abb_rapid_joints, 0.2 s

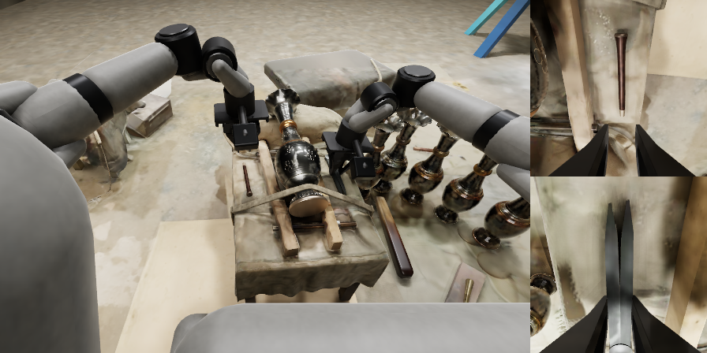R joints -47 32 -38 -80 -37 -71 -82, 517 -112 289, -1 11 -99, -9 99 11, 18. L joints -53 39 -41 -94 -20 -46 -97, 509 106 370, 0 -1 -100, -15 99 -1, 21. Torso joints 15. Base. Camera 63 61 732, 70 0 -71, 0 -100 0
T_ROB_R: MoveAbsJ [-46.5,31.5,-37.6,-79.6,-37.4,-70.5,-81.5], vmax, fine, tool0;
T_ROB_R: g_MoveTo 18.2;
T_ROB_L: MoveAbsJ [-53.3,39.2,-41.3,-94.2,-20.0,-46.2,-97.0], vmax, fine, tool0;
T_ROB_L: g_MoveTo 21.0;
Set_torso [14.9];
Set_base [0.0,0.0,0.0];

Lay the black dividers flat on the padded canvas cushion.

T_ROB_R: MoveAbsJ [-46.7,31.6,-37.5,-79.4,-37.4,-70.5,-81.5], vmax, fine, tool0;
T_ROB_R: g_MoveTo 28.8;
T_ROB_L: g_MoveTo 22.0;
